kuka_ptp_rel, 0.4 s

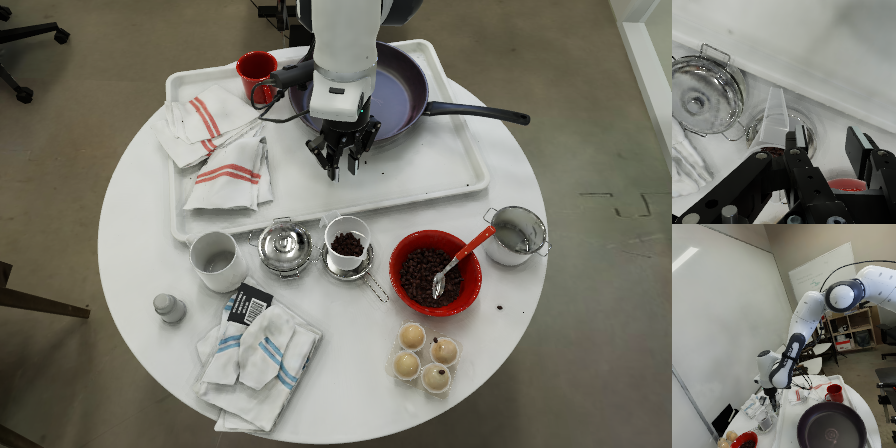R joints -4 47 7 -91 -12 151 -22, 749 30 139, 22 -1 -98, -52 85 -12, 32. Camera 1179 8 769, -46 1 -89, 1 100 1

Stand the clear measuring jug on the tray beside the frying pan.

PTP_REL {A1 1.62, A2 5.62, A3 -0.02, A4 10.34, A5 0.28, A6 -3.89, A7 0.53}
GRIP(32.5)
